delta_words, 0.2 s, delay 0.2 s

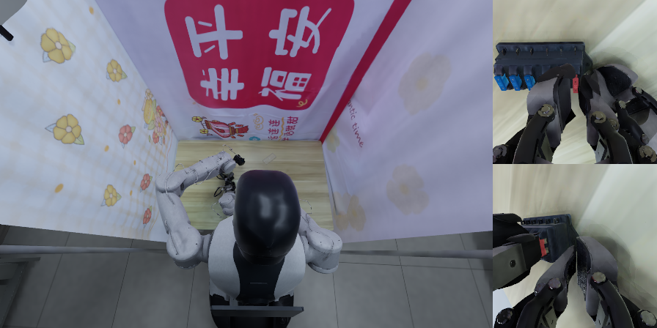R -110 1291 403, -3 68 73, 40 68 -62, 0. L -115 1255 430, 1 100 1, 66 0 -75, 4. Camera 1303, -1 92 38, 100 1 0

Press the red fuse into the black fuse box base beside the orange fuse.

R right 1 down 5 near 3 tipnear 1 L down 4 near 1 tipaway 0 close 4
